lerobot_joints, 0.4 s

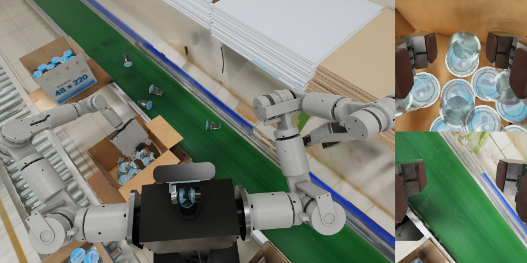R joints -145 -102 99 104 10 147 -158, 260 -511 439, 30 -1 -95, -3 -100 0, 101. L joints -29 56 52 -86 27 -67 -67, 380 197 110, -30 -40 -86, -74 67 -5, 78. Camera -196 -26 1313, 54 -2 -84, -7 -100 -2
{"right_j1.pos": -144.6, "right_j2.pos": -101.8, "right_j3.pos": 99.0, "right_j4.pos": 104.5, "right_j5.pos": 10.1, "right_j6.pos": 147.4, "right_j7.pos": -157.8, "right_grip.pos": 100, "left_j1.pos": -28.5, "left_j2.pos": 56.2, "left_j3.pos": 51.6, "left_j4.pos": -86.2, "left_j5.pos": 27.1, "left_j6.pos": -67.0, "left_j7.pos": -67.2, "left_grip.pos": 76}

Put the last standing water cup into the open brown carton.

{"right_j1.pos": -144.6, "right_j2.pos": -101.8, "right_j3.pos": 99.0, "right_j4.pos": 104.5, "right_j5.pos": 10.1, "right_j6.pos": 147.4, "right_j7.pos": -157.8, "right_grip.pos": 100, "left_j1.pos": -39.0, "left_j2.pos": 46.8, "left_j3.pos": 42.8, "left_j4.pos": -86.0, "left_j5.pos": 30.6, "left_j6.pos": -80.9, "left_j7.pos": -75.4, "left_grip.pos": 75}
